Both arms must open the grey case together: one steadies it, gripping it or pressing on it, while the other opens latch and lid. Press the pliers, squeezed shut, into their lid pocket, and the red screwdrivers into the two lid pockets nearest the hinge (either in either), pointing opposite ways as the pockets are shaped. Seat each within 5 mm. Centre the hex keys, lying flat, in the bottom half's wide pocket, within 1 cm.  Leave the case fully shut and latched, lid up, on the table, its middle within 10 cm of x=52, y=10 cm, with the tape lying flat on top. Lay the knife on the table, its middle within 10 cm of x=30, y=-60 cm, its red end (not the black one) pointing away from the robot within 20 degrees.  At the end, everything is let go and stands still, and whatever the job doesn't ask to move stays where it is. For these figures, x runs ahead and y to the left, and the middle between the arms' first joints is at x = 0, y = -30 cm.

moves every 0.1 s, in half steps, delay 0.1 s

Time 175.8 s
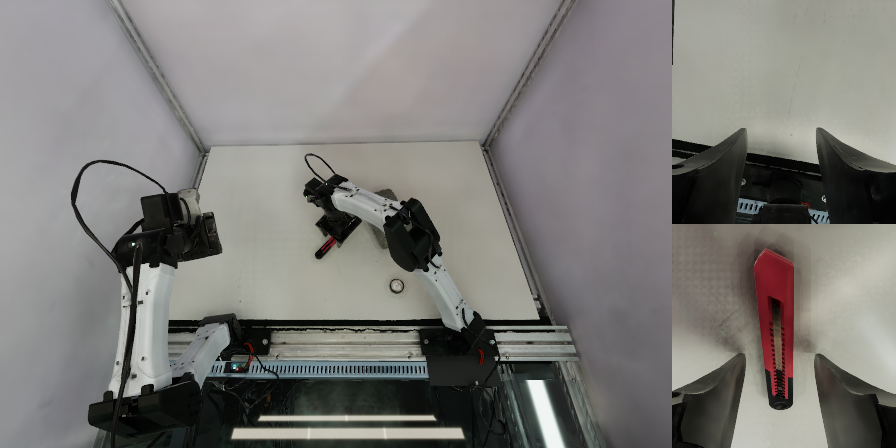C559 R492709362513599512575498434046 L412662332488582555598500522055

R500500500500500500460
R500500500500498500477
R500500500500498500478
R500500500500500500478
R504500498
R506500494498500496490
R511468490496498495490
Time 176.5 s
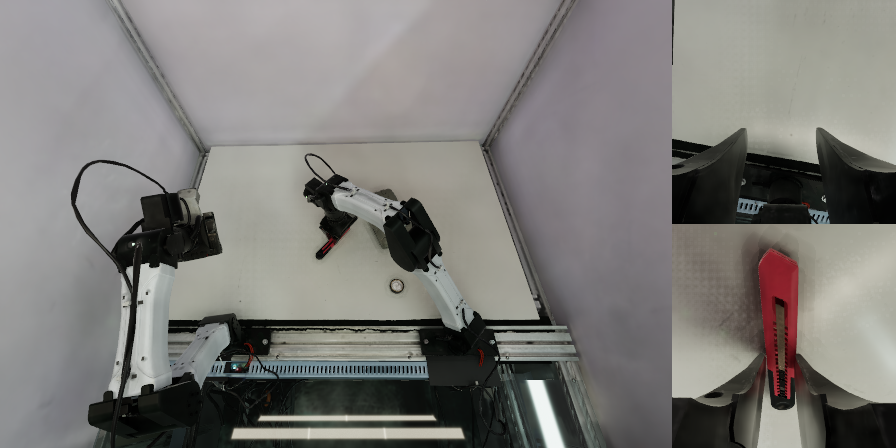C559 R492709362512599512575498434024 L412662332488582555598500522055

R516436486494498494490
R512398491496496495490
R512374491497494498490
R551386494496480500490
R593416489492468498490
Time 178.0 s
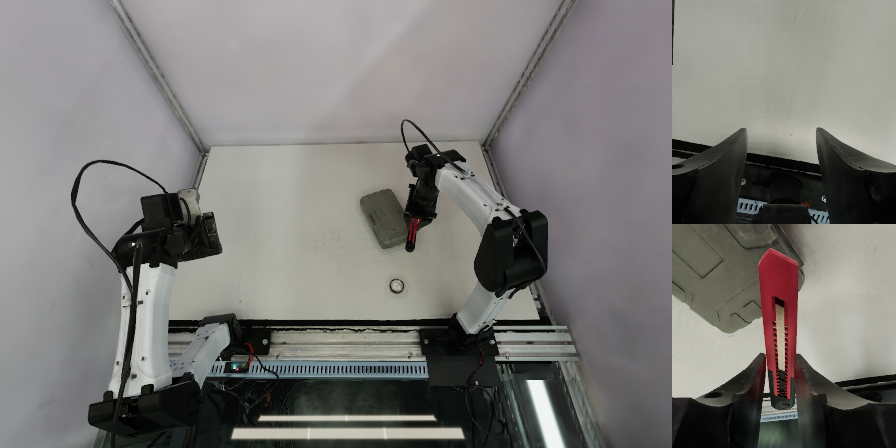C559 R554683359502599513597501476024 L412662332488582555598500522055

R648562511510446495490
R616594513509456496490
R563614508504468498490
R527618510502478501490
R507604511502486501490
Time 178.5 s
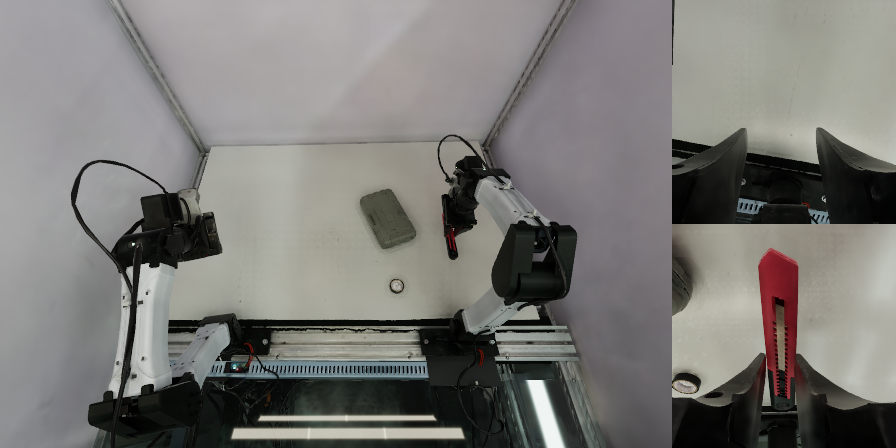C559 R579694358502598518600499498024 L412662332488582555598500522055

R503598511499492502490
R502584504496496502490
R503572499494496501490
R502558497494496501490
R501548494494496501490
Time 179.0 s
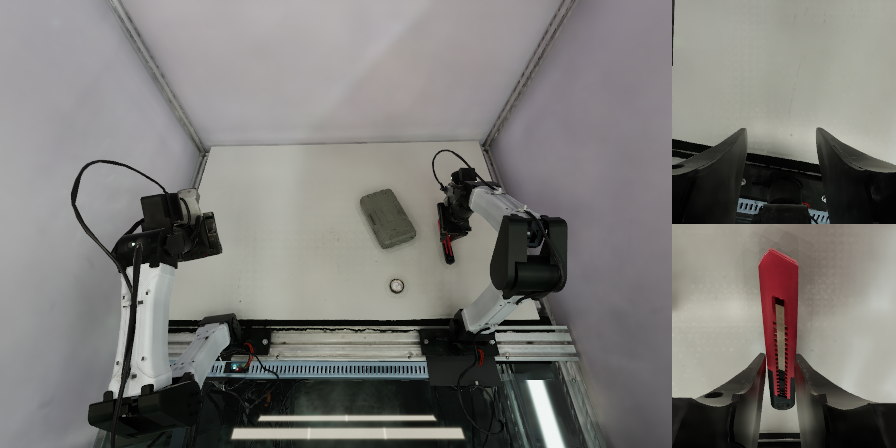C559 R579703359501598519600499500024 L412662332488582555598500522055

R502542492492498502490
R502540489492498502490
R501540487490498501490
R503540488490498501490
R501534487492498502490
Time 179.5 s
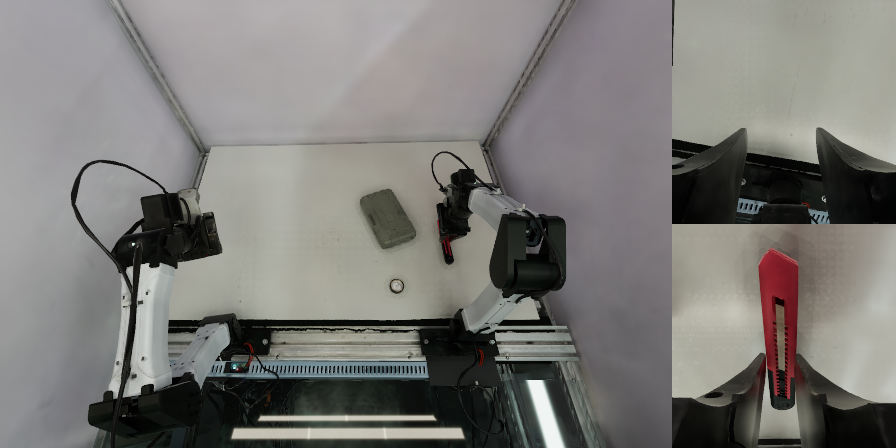C559 R579705359501598519600499501024 L412662332488582555598500522055

R501522491
R503506499
R502498504
R502498504
hold
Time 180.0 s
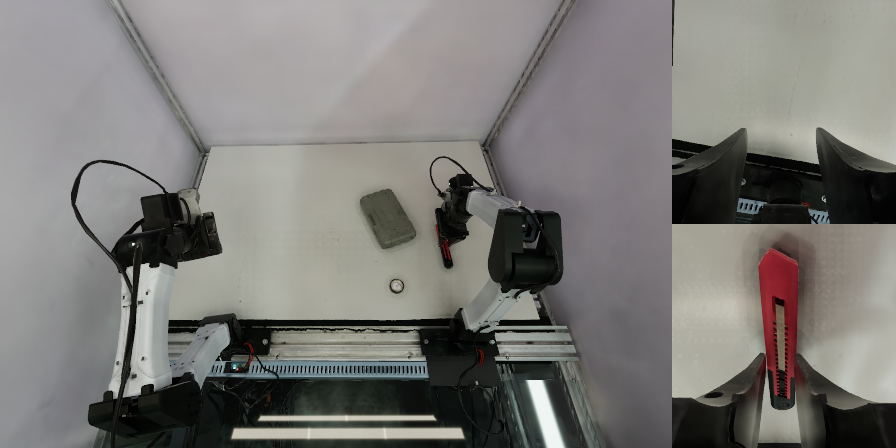C559 R579709358500599516600500502024 L412662332488582555598500522055

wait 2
R500498496497500501533
R499498490496500500533
R498466487493500500531
R498432485493502500500
R483390478498504499500
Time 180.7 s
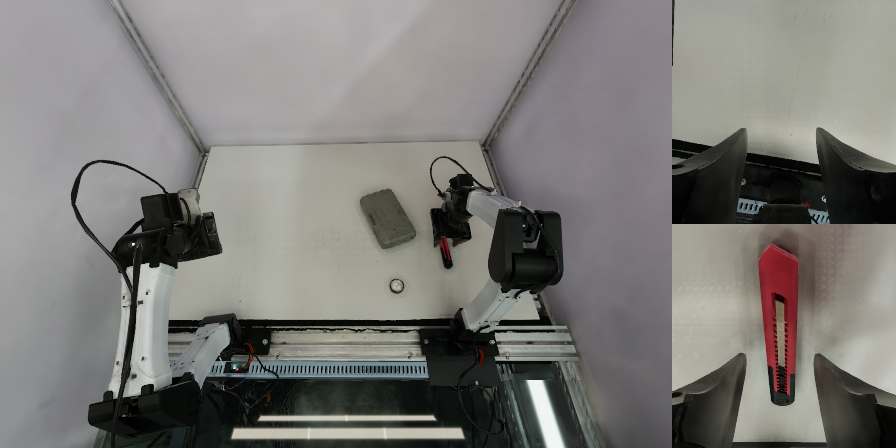C559 R579708357500599514600500502056 L412662332488582555598500522055

R469358474507506500500
R431378444515508498500
R402414416517508499500
R380458386514510499500
R383490369508514498500
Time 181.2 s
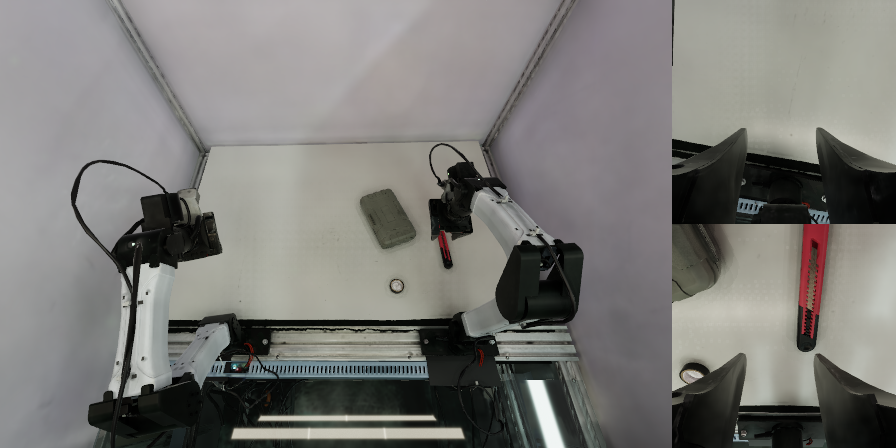C559 R569689351498597524600501503056 L412662332488582555598500522055

R392498375509518496500
R393496385514520497500
R407506403515518498500
R420518416515518498500
R462534448510518495500
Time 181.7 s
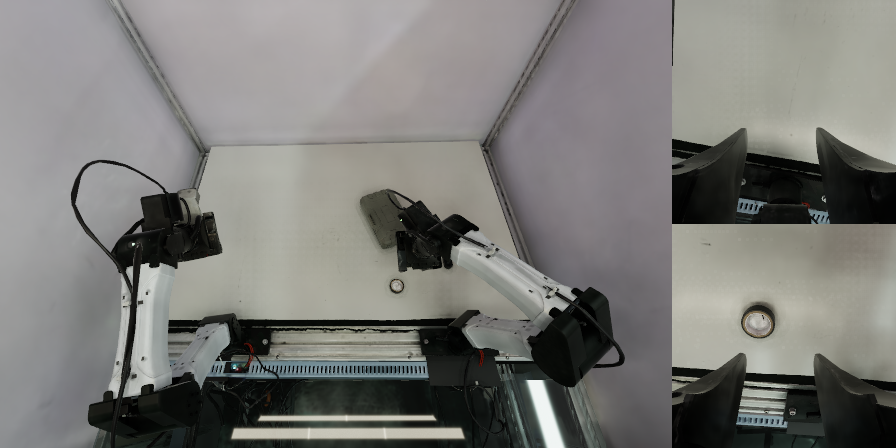C559 R544688327495595530600502509056 L412662332488582555598500522055

R491540476507516493500
R506528501508516495500
R507514511509512496500
R504504512508510498500
R505502510507508497500
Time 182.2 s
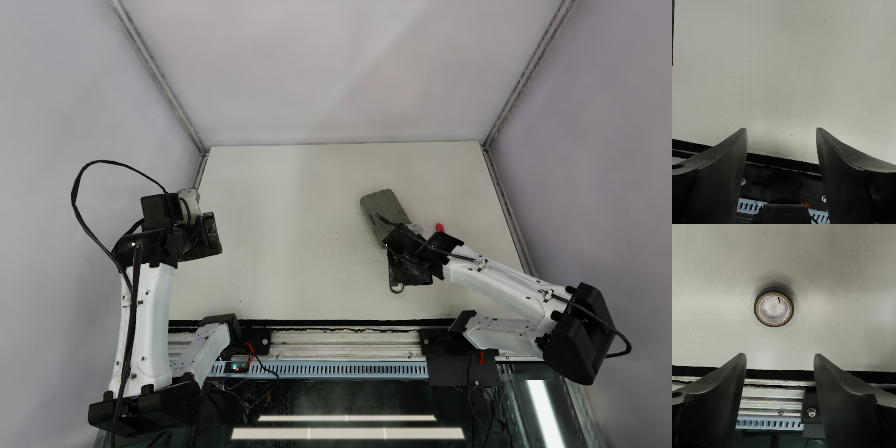C559 R540693321498595530600501505056 L412662332488582555598500522055

R507504507507506497500
R507504507505506496500
R506504506505506496500
R504500505504504498500
hold
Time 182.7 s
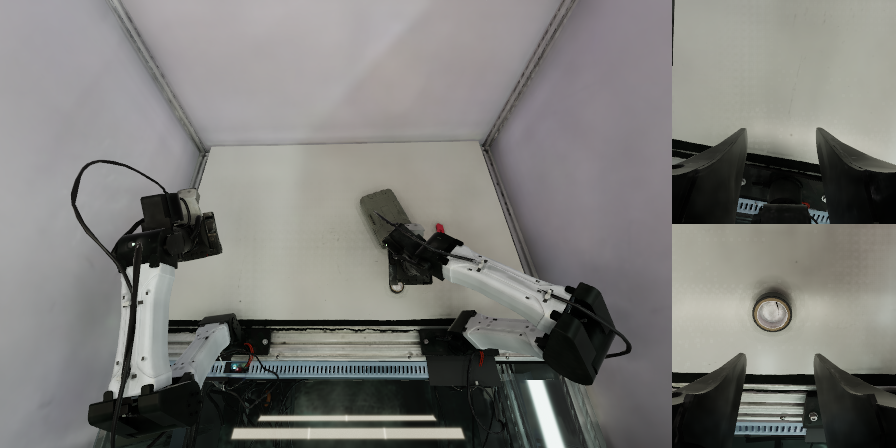C559 R541693322500595532600500502056 L412662332488582555598500522055

hold
hold
hold
hold
R491512506502498501517
